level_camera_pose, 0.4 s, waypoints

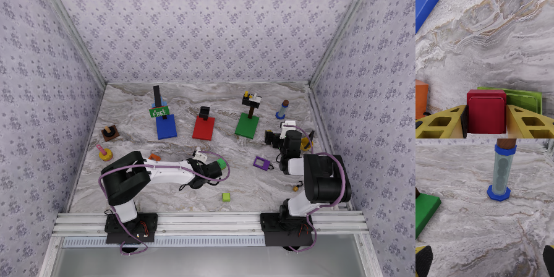R 328 886 549, 9 45 89, 100 -4 -8, 93. L -101 921 389, -29 75 59, 80 53 -28, 31. Camera 957, -1 86 50, 100 1 0
R582722387509545589600496492093 L475730347471575559580553472031

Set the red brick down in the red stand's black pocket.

R582722387509544589600496492093 L473725347469574560579555473019
